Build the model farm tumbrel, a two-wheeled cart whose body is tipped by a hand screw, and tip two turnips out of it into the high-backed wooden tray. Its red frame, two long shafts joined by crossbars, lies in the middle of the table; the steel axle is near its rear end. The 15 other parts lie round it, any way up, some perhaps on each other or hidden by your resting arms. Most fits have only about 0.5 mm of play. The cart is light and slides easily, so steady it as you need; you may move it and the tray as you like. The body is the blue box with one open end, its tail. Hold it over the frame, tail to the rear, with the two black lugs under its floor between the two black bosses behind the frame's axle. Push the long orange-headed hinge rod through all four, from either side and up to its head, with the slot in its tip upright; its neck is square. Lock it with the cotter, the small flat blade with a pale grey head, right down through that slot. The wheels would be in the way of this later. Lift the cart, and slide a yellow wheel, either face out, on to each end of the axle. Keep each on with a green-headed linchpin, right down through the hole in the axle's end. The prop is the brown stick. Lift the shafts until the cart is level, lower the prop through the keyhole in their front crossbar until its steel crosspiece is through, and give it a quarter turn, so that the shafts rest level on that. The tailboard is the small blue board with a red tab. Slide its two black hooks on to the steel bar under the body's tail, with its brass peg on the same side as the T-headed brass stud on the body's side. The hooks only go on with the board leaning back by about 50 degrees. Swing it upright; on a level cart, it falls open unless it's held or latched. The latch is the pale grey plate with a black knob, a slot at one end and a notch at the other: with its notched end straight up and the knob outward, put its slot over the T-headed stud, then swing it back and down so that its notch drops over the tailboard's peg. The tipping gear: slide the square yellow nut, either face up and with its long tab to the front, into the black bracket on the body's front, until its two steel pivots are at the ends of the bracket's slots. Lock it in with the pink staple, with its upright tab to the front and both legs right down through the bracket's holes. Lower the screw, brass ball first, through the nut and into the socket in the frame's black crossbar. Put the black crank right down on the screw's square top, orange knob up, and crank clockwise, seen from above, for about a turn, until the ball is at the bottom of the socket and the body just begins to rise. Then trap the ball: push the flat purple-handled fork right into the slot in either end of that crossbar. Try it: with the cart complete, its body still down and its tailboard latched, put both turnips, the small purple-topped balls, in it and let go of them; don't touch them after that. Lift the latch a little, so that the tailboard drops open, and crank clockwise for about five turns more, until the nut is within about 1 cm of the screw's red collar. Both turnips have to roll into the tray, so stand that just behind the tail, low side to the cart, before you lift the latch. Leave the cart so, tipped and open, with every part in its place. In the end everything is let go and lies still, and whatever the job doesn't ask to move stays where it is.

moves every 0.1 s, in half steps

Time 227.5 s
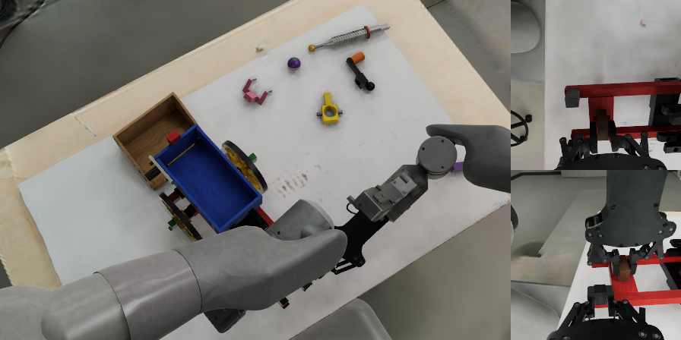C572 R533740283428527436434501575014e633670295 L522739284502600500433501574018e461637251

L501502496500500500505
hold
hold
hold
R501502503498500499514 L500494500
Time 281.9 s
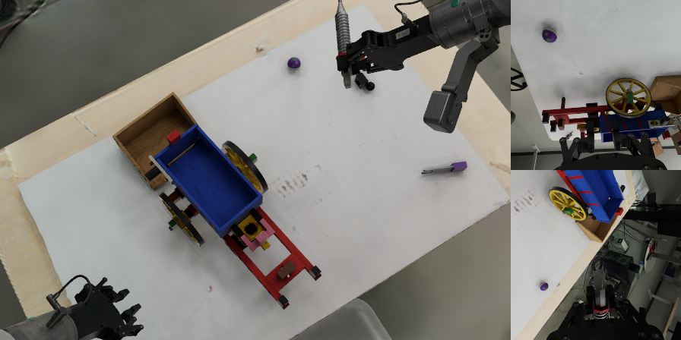C572 R541689350427568499432427509016e645629295 L463716270539586533436500577021e428629176

R503504493418574495490e506510496
R494498478442542501490e506514496
R485494462470508510490
R479492455475500514490
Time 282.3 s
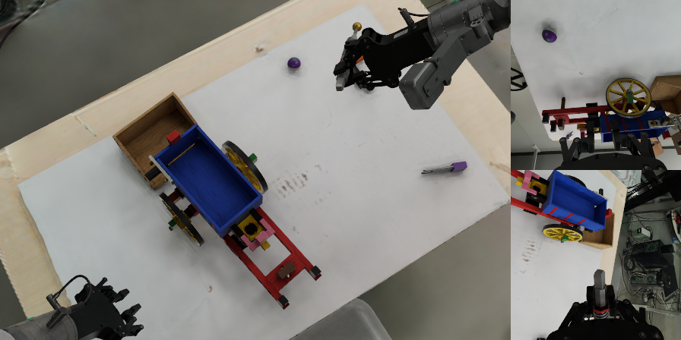C572 R539688345424564492441437551016e645631295 L463716270539586533436500577021e428629176

R473488448470500516490
R471490448470500516490
R470492445469500513490
R468494444469498513490
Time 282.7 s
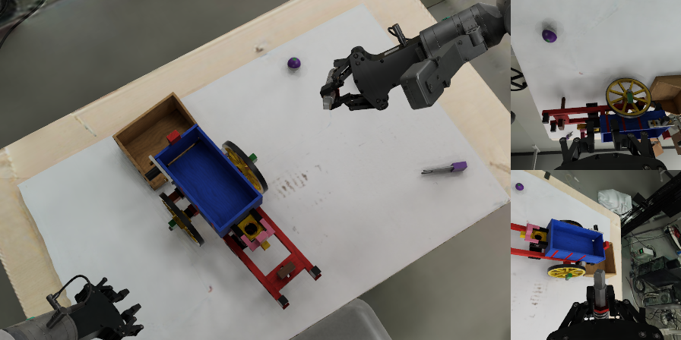C572 R533685334417551479449444565016e645632295 L463716270539586533436500577021e428629176

R468496444469496513490
R468498446467494513490
R468500446468494511490
R468506446468492509490
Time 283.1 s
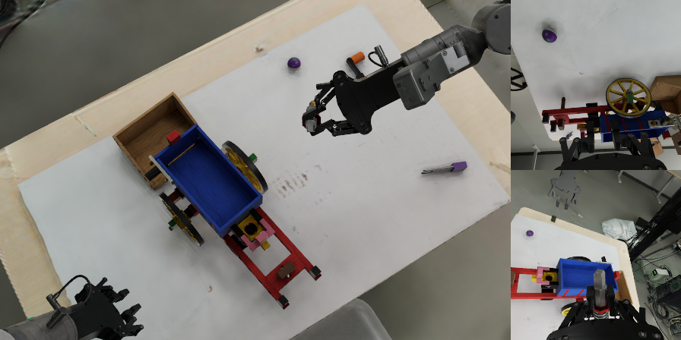C572 R526683324413537466452456576016e642632298 L463716270539586533436500577021e428629176

R468508444468492509490
R466512445467492508490e471522523
R466514445467490508490e468528526
R464520445467488508490
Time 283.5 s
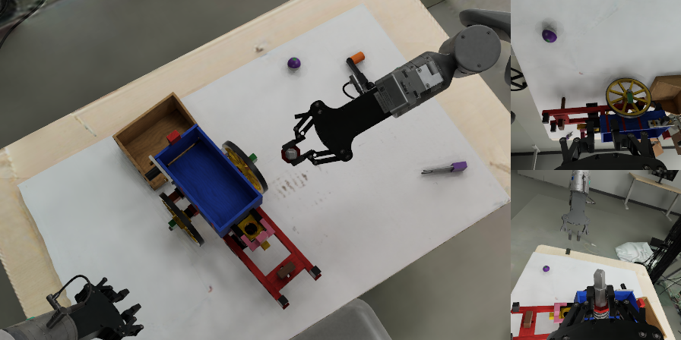C572 R519685313414521454450471581016e635636303 L463716270539586533436500577021e428629176

R462526444467488506490
R465532447471488503490
R472534457478490502490
R477530465482492502490
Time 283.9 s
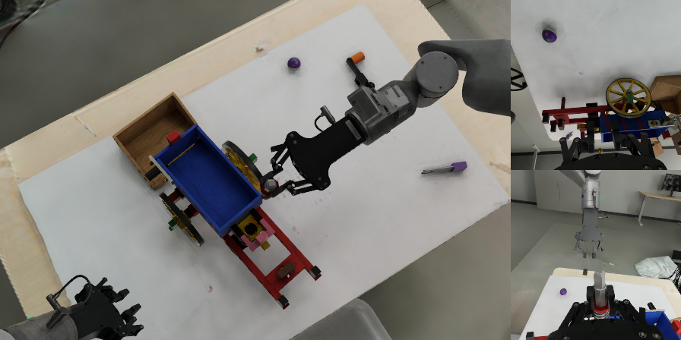C572 R512690304417508445444485582016e627641309 L463716270539586533436500577021e428629176

R482522474487494501490
R487522480491496501490
R491520484495498502490
R493518486496498500490
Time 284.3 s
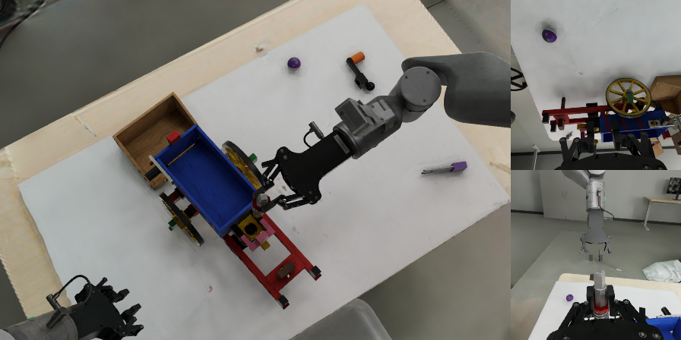C572 R510694300418504443443489581016e622644310 L463716270539586533436500577021e428629176

R494514489
R493510491496498500490
R493510491e494518500
R494510489e496518499
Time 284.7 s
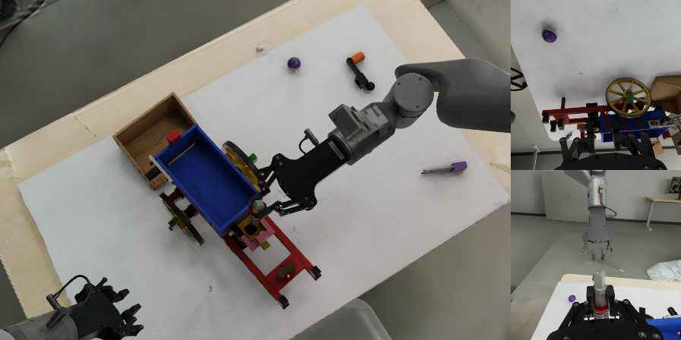C572 R509696299419504442442490581016e621646311 L463716270539586533436500577021e428629176

R495508491497498501490
R496508494
R498504495
R499500497
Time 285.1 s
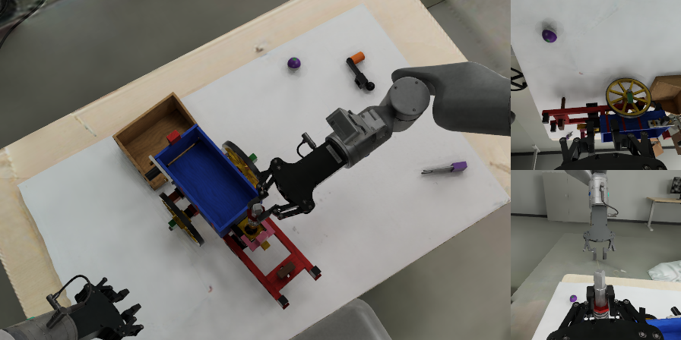C572 R508698298419503441441491580016e620648311 L463716270539586533436500577021e428629176

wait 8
R499500497497500501490
R497500497
hold
hold
